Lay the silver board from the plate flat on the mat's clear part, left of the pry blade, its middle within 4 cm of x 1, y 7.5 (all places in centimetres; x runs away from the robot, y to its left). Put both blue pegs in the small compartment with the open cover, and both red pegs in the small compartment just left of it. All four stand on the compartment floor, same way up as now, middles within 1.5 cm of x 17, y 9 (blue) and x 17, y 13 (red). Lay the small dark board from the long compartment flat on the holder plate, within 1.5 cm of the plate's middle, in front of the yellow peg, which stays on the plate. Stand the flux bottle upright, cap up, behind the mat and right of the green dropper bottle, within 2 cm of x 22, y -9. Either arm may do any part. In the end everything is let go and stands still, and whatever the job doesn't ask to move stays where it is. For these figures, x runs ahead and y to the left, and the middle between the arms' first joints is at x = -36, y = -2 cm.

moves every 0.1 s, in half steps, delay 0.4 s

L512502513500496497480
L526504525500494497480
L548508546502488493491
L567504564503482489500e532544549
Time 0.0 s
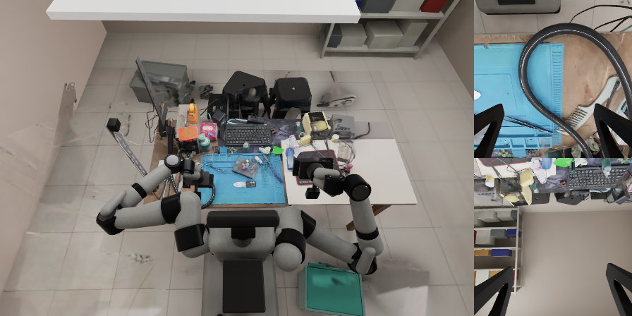C559 R566703371499562578400500499089e605724287 L456774373498600501400498498089e398707314

L579504577502480487500e541538563
L580498590506480489500
L584496594508478488500
L586506581503480486500e558530563
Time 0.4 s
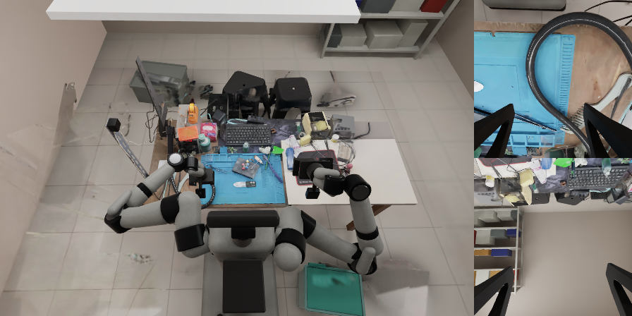C559 R566703371499562578400500499089e605724287 L462777379501600500400501492068e401715318

L585510580502480487500e560512565
L581498588506480489500
L576494579506482489500
L573500561503486489500
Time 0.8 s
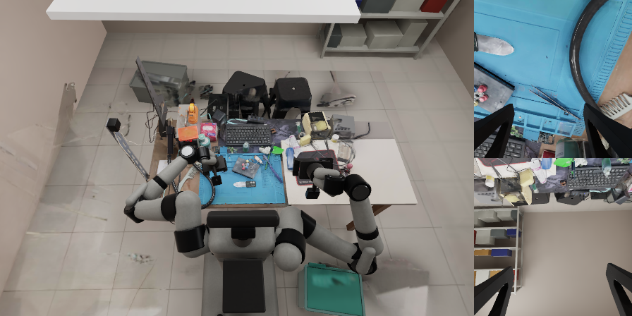C559 R566703371499562578400500499089e605724287 L479780397510599502404510474069e413724331

L549500544503490492500e535488535
L537496534503492494500e521476529
L519492526503496497500
L518494516
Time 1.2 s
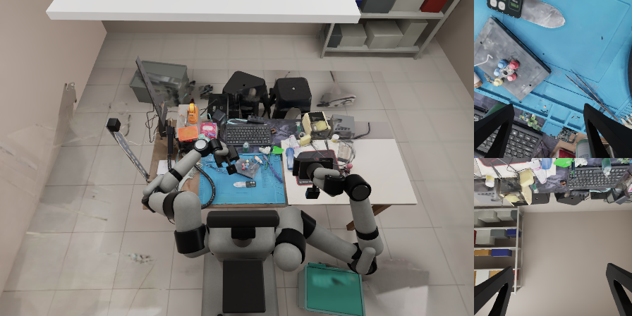C559 R566703371499562578400500499089e605724287 L491781410515599506408516463069e422728341

L512496508
L507496505
L504496504
L504496504
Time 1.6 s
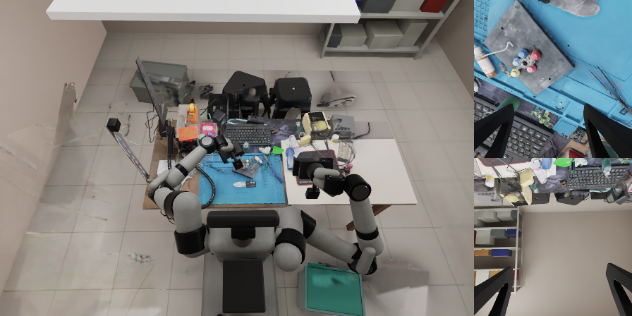C559 R566703371499562578400500499089e605724287 L497781416518598507411519458069e428726345

L504496504
L504496504
L503496503
hold
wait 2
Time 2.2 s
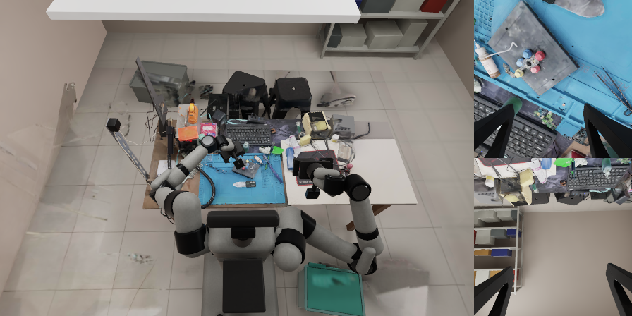C559 R566703371499562578400500499089e605724287 L498781417519598507411520458069e428727346

L510514502497490506460
L520528506494480511460
L538546503488472517461
L547554503484464518482e567504531
L547552500485466516500e567496531
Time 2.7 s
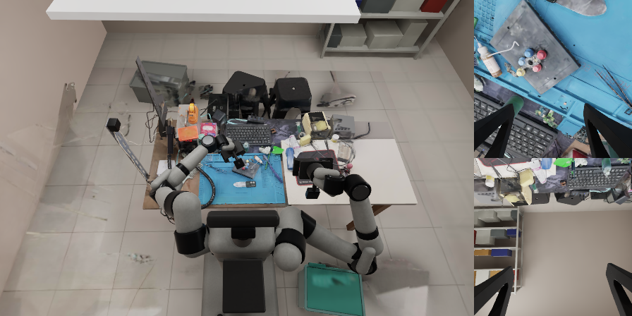C559 R566703371499562578400500499089e605724287 L498781418517598509412520456055e431727347

L535542506489472515500
L522526509495484510500
L514522501
L504520496e508484509
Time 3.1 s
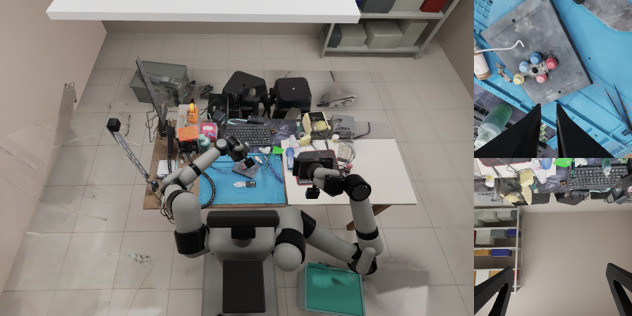C559 R566703371499562578400500499089e605724287 L504791419505600502422506438015e439729350

L500518494e502480509
L500504500
L498498504
L500500500
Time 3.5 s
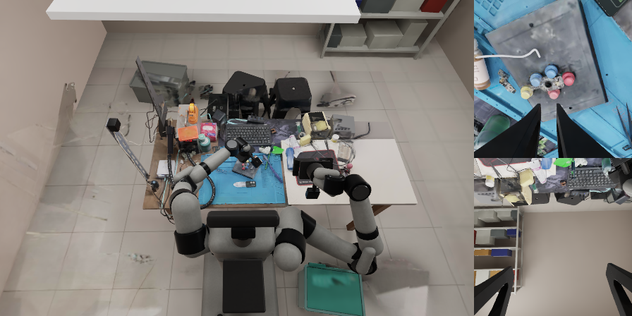C559 R566703371499562578400500499089e605724287 L509797421500600500428500430015e447729353

hold
hold
L500508497
L500516497
